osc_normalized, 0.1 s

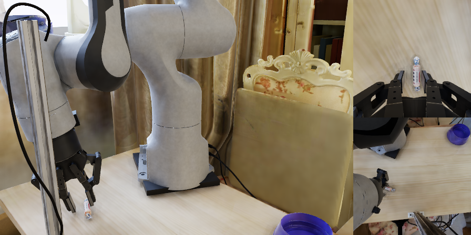R 81 -221 29, -3 23 -97, -2 97 23, 29. Camera 686 -190 390, -92 25 -31, 27 96 0

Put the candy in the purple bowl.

[0.000, 0.000, 0.000, 0.000, 0.000, 0.000, 0.32]
